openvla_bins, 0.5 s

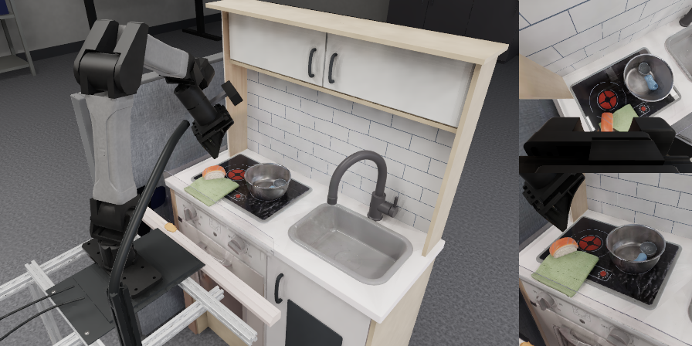R -123 -54 1083, 48 65 59, 30 51 -81, 26. Camera 682, 0 -84 -54

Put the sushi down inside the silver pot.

116 128 131 127 138 146 90
